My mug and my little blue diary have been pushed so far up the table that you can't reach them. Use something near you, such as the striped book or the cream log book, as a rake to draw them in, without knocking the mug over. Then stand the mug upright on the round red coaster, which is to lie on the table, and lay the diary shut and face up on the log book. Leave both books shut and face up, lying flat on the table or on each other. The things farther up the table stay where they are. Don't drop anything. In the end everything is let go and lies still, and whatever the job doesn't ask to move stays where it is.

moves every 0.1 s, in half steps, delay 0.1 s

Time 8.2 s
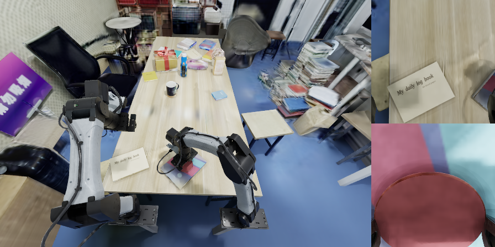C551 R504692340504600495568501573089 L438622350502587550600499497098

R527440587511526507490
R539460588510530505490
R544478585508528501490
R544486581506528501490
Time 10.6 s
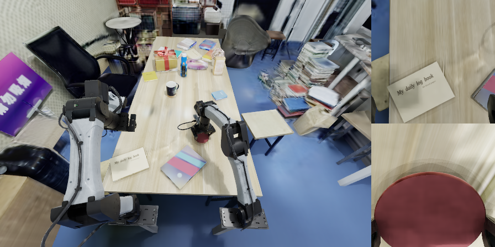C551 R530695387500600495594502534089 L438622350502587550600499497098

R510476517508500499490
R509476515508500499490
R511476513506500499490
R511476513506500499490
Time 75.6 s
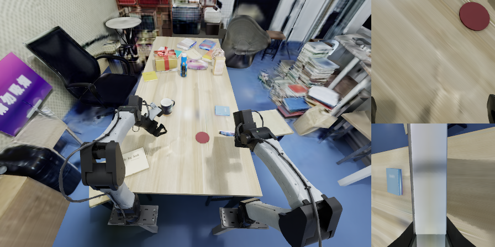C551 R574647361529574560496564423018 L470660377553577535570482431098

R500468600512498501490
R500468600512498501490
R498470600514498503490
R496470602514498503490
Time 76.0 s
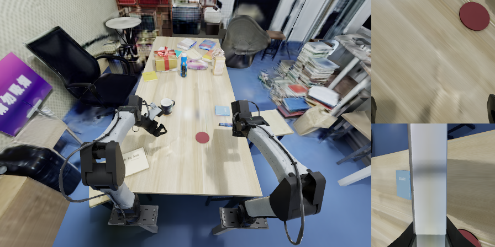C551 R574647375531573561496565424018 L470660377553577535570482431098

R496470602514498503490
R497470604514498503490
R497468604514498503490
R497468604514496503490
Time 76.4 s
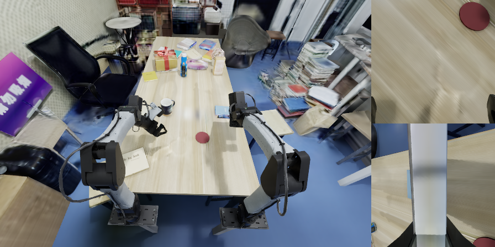C551 R574647390532572562496567426018 L470660377553577535570482431098

R497470604514496503490
R497470604516496504490
R497472604516498504490
R497476604514498503490
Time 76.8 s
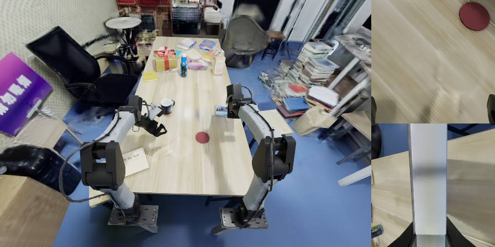C551 R574648405532570564496568427018 L470660377553577535570482431098

R498480602514498503490
R501484593512498503490
R501484566510496503490
R502482559510496503490
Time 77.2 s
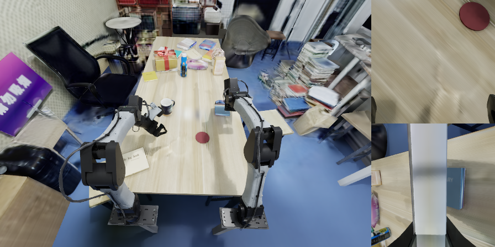C551 R574649420533568566495571429018 L470660377553577535570482431098

R500478554510496503490
R498478556512496503490
R499482546510496503490
R500484540508496503490
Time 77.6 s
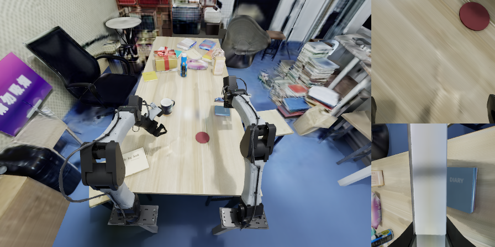C551 R574651427533567567496571430018 L470660377553577535570482431098

R500480536508498505490
R501478534510498505490
R499476532510498505490
R499478532510498505490
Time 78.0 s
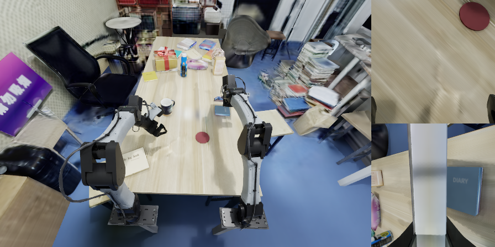C551 R574652430533567566496571430018 L470660377553577535570482431098

R501478532510498505490
R500480524510498505490
R500478518510498505490
R501476514510498505490
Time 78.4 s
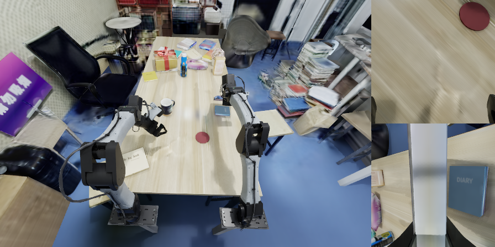C551 R574652432533567566496571430018 L470660377553577535570482431098

R501476514510496505490
R501476514510496505490
R501476514510498503490
R501478510508498503490
R499480510506498503490
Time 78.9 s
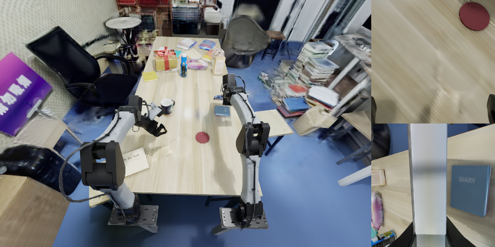C551 R574651433532567567495572431018 L470660377553577535570482431098

R497484508
R498494504
R500508500
R500510498
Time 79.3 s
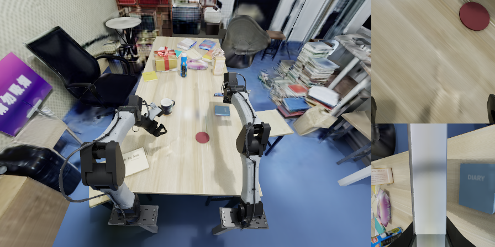C551 R574648434531565570495575434018 L470660377553577535570482431098

R500510498
R500510498
R500510498
R500508498
R500508498
R500506498
R500504498
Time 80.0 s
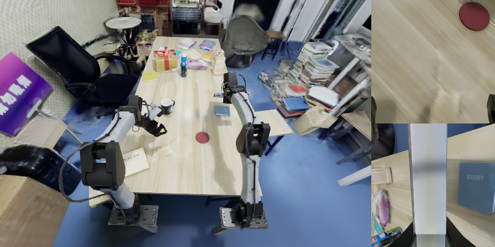C551 R574649435530565570495574433018 L470660377553577535570482431098

R500504498
R500504498
R500504498
hold
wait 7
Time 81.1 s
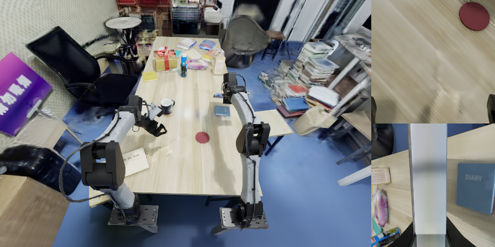C551 R574649434531565569495574433018 L470660377553577535570482431098

hold
R501514506496500500490
R501530510492500499490
R502552522488500501490
R503560532488500501490
R501536528
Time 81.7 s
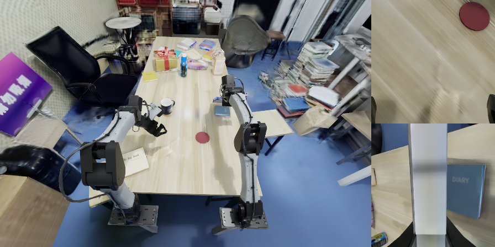C551 R574658435531572563495567426018 L470660377553577535570482431098

R502518522
R499520512
R498526500498498502490
R498524480490498501490
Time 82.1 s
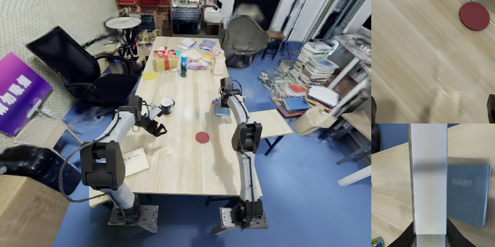C551 R574664439531570564494568427018 L470660377553577535570482431098

R499512456480496502490
R496506439474496503490
R496498425470494503490
R496496421467492505490
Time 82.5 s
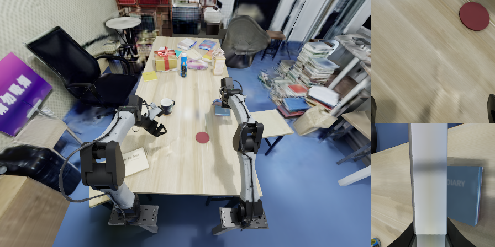C551 R575663435531573560494565424018 L470660377553577535570482431098

R495498413465490504490
R493496407463490504490
R492502401472488503490
R492508399480488502490
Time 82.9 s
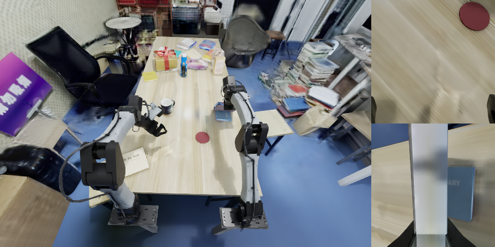C551 R575659422530582549494553416018 L470660377553577535570482431098

R490512419484490502490
R490512417486490503490
R489516412490490503490
R488514416488490503490
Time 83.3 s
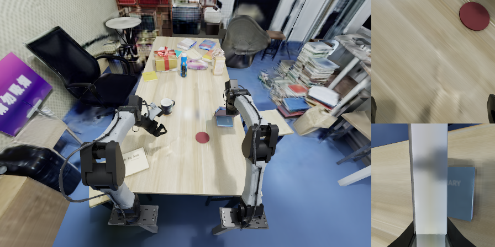C551 R576659412529582549495552415018 L470660377553577535570482431098

R487512408488490503490
R487514406488490501490
R489514414488490501490
R487514412488492501490
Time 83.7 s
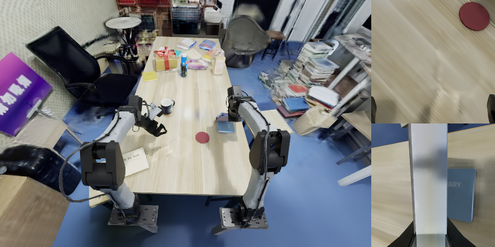C551 R577659398528583548496551414018 L470660377553577535570482431098

R485514408490492501490
R484514416490492501490
R485514412490492501490
R485514410492494503490
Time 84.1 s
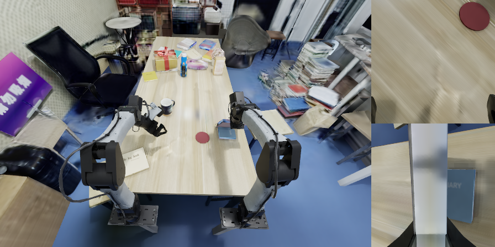C551 R576659388528583548497551414018 L470660377553577534570482431098

R484514418490494501490
R487512414492494501490
R487512410492496501490
R488512416492496501490
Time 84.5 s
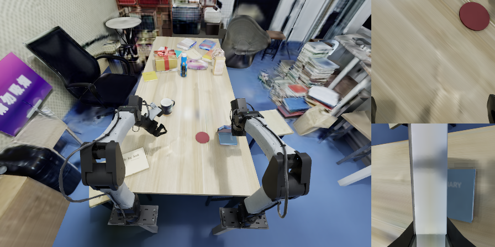C551 R576658374527583548498550414018 L470660377553577534570482431098

R488512416492496501490
R489512410494496501490
R490512419492498501490
R492510417494498501490
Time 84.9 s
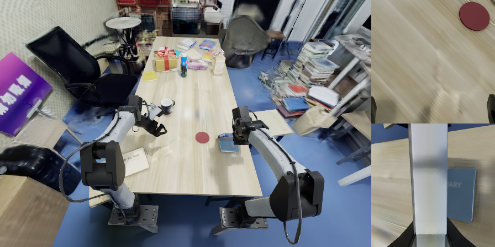C551 R575658364527584548499550413018 L470660377553577534570482431098

R493512415494498501490
R494512421494500501490
R494506421
R494504423
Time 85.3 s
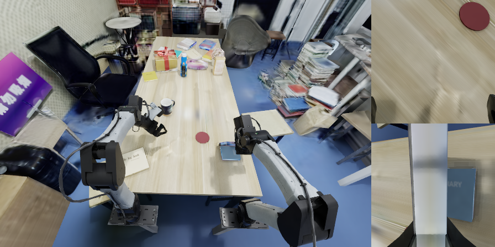C551 R575658352526584547500549413018 L470660377553577534570482431098

R494502437
R497482466
R499462488
R498442482516500500490
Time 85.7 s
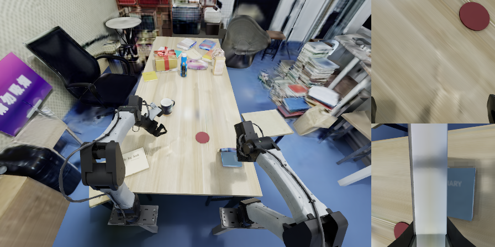C551 R575658343526586545500546411018 L470660377553577534570482431098

R494428479536500502490
R496436483536500502490
R503460490524504500490
R506490499508506497490
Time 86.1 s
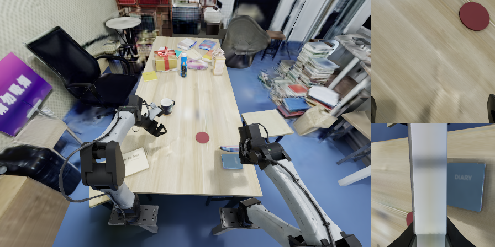C551 R574649339524580555500557418018 L470660377553577534570482431098

hold
hold
R502496504
R502498502
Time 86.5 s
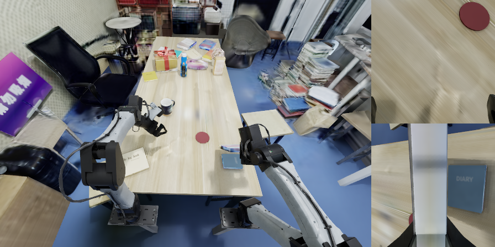C551 R574648339525579556500558419018 L470660377553577534570482431098

hold
hold
hold
hold
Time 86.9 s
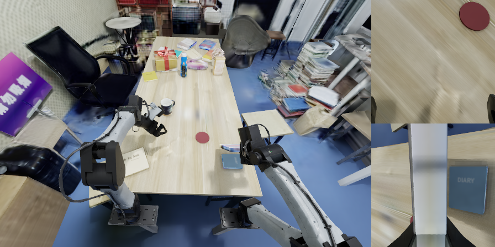C551 R574648339526578557499559419018 L470660377553577534570482431098

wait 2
R500506518504500500490
R502512536510500499490
R506524555514500499490
R514536564515500495490
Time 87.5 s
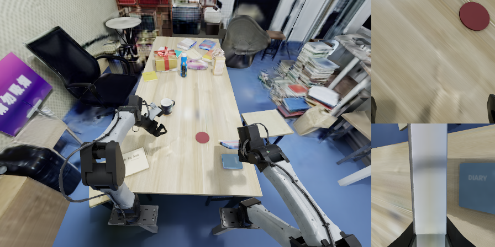C551 R573649344525574562498565424018 L470660377553577534570482431098

R516538562513500495490
R514538564511498493490
R513538566513498493490
R511536567513498495490
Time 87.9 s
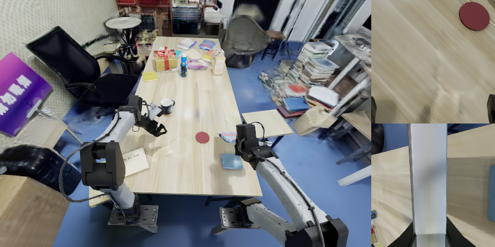C551 R575654357527565571497574433018 L470660377553577534570482431098

R513540566513498495490
R513540568515498495490
R511538566515496495490
R511540567513496495490
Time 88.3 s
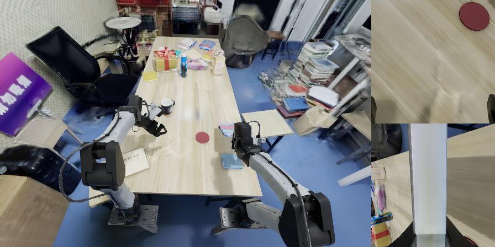C551 R576659370529555579496583444018 L470660377553577534570482431098

R511540571515496495490
R509538569514496497490
R507540569512494497490
R507538567512494497490
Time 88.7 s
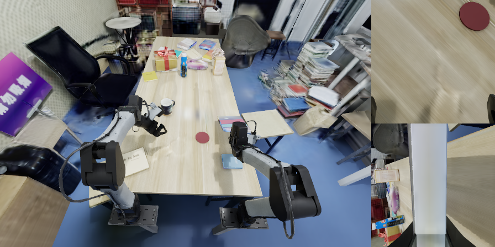C551 R578665383530544585497589455018 L470660377553577534570482431098

R506532563512494497490
R503522551510494497490
R500518538508494499490
R501512532508492499490
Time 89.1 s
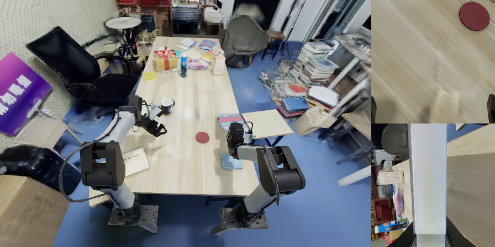C551 R579673391531538587497592461018 L470660377553577534570482431098

R501510528506494499490
R502510524504494498490
R500510522504494498490
R500504522504494498490
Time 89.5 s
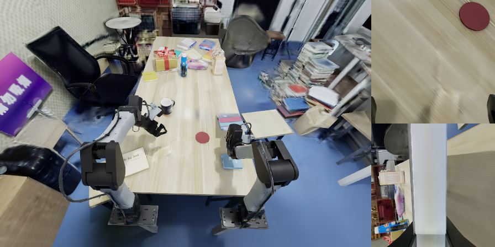C551 R579676393532536588498593463018 L470660377553577534570482431098

R500504522504494498490
R500504522504494498490
R500500522506494501490
R500496518504494500490
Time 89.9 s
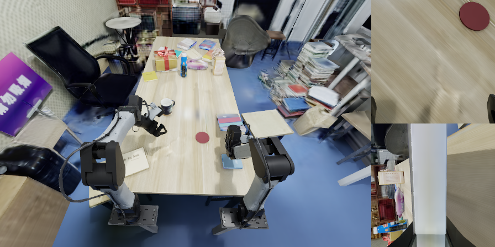C551 R579679394532535588498593464018 L470660377553577534570482431098

R500490518504494500490
R500486516504494500490
R500486516504494500490
R500486516504494500490
R500486516504494500490
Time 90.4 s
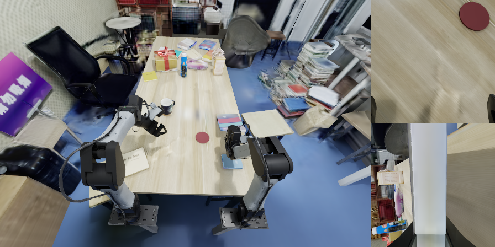C551 R579680395531535588498593463018 L470660377553577534570482431098

R498486516504494500490
R496486516504494498490
R495488512504496498490
R497492508
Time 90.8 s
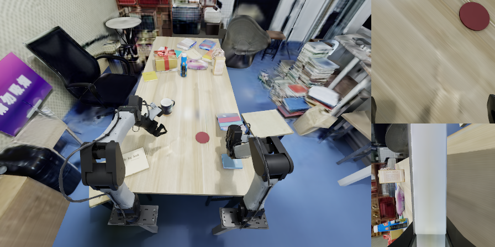C551 R579678396530534589499593464018 L470660377553577534570482431098

hold
hold
hold
hold
R500508502494500501540
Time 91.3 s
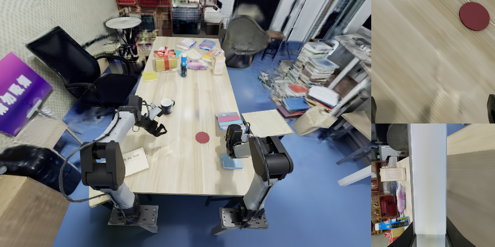C551 R579678397529534590499594465018 L470660377553577534570482431098

R500514504488500501540
R500532504472500501540
R498548500462500502540
R498550502459500504535
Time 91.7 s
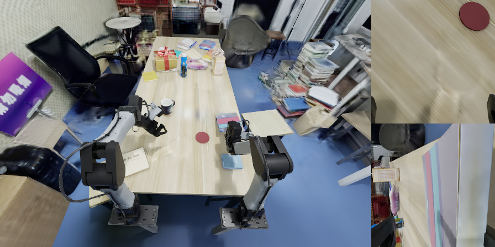C551 R579679399529541586500590457073 L470660377553577534570482431098

R496550500459500506515
R492544479469502505500
R488536457481502504500
R486526436488502503500
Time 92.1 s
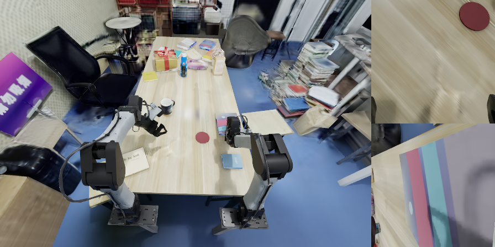C551 R579683400529556578499582442098 L470660377553577534570482431098

R486518418490502503500
R488482422492502501500
R495448435494504499500
R502434446496504500500
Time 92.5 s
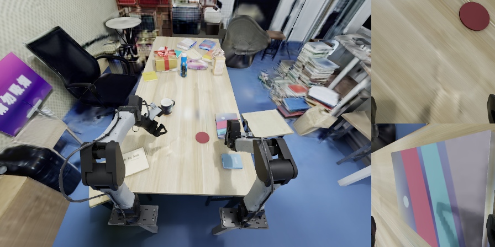C551 R577681392528558577498580440098 L470660377553577534570482431098

R522454440494510499500 L514504497500502500500
R539468438494516499500 L527506493500506502500
R553474431492520499500 L539508488500508504500
R548492441492518499500 L531510489500506504500
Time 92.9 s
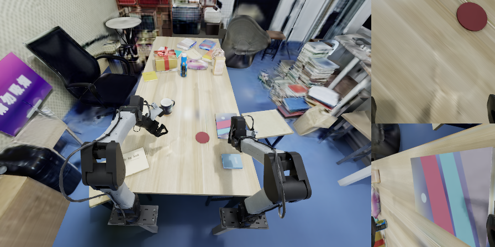C551 R580669386530557577496581442098 L472660377554577533569483429098

R553502437490520499500 L542516486499508506500
R558514428488522501500 L554520479499510510500
R571512419486526501500 L571526471497514512500
R556518427488520501500 L553524475497510510500
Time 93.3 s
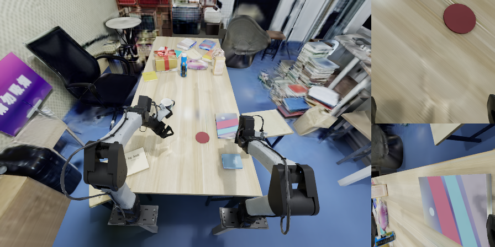C551 R590661379538555574489582444098 L483661374555578529562485423098

R554524427486520501500 L550526479499508510500
R554528421484522500500 L555530477499508512500
R563524416484524500500 L569532471497512514500
R550524429486520501500 L551532477495508512500
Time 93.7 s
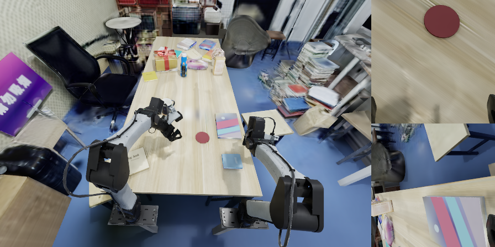C551 R598657373545555570484582446098 L493662372555579526556488418098

R550526429486520503500 L548534483497508512500
R552528425484520502500 L554530485499508512500
R561522420486522503500 L568528481501512514500
R541522434486516503500 L554520487501508512500
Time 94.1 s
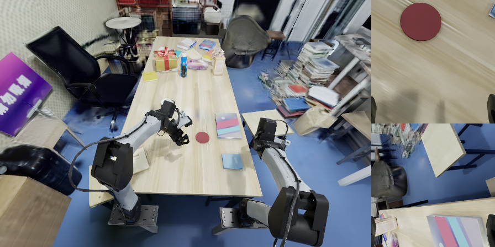C551 R609653365553555565478583448098 L503666367553583519550488414098

R539524436485514505500 L555510496505508511500
R543520436485514505500 L561504498507508509500
R553510431487516505500 L575508492507512511500
R536508447490512503500 L559508494505510509500
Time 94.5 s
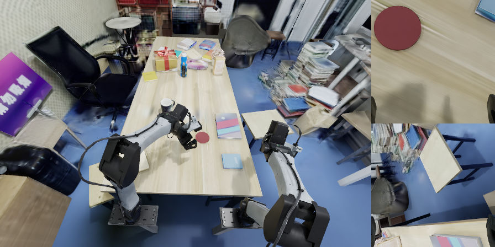C551 R618651356560556557471582450098 L514669363550585515543490410098

R535502451490510503500 L557510496505508509500
R540500448489512505500 L561508496505510509500
R551496439489516505500 L573512489505512511500
R535500451492510503500 L557510490503510510500
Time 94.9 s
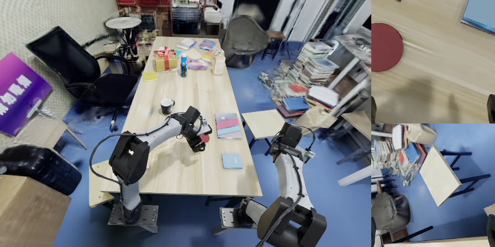C551 R628648348566556550466581453098 L525671361549587511535492407098

R533502453492510503500 L557512492503508510500
R538504448489512505500 L561510492505510511500
R546498440491514507500 L573512489505512511500
R533504455491510507500 L557512490505510509500
